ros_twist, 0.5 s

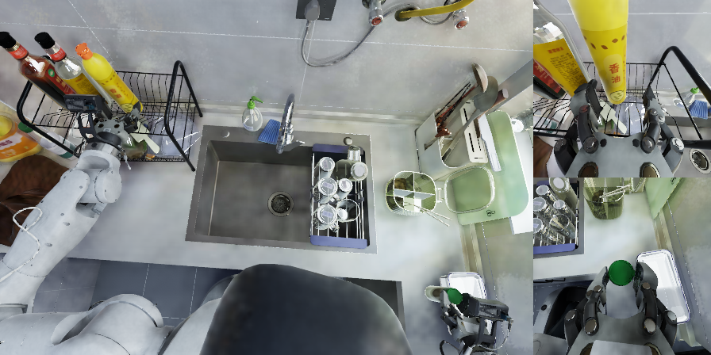R 257 -459 150, 81 10 -57, 12 -99 -1, 44. L 472 526 310, 95 27 -19, 27 -96 0, 74. Camera 185 38 931, 31 9 -95, 28 -96 0

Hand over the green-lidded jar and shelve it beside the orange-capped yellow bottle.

right_twist: {linear: {x: 0.037, y: 0.031, z: 0.013}, angular: {x: -0.01, y: 0.00, z: 0.17}}
right_gripper: {position: 0.000}
left_twist: {linear: {x: -0.019, y: -0.037, z: 0.022}, angular: {x: -0.02, y: 0.05, z: -0.17}}
left_gripper: {position: 0.075}
